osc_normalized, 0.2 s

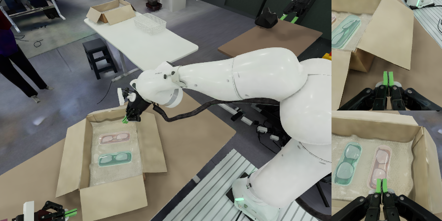R 593 -120 139, 22 66 -71, 94 -34 -3, 0. L 415 235 69, -20 -79 -58, -97 24 0, 0. Camera 154 1 752, 47 -40 -79, -65 -76 0

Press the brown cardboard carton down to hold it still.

[-0.036, -0.090, -0.050, 0.166, -0.079, 0.050, 1.00, 0.000, 0.002, 0.000, 0.000, 0.000, 0.000, 1.00]
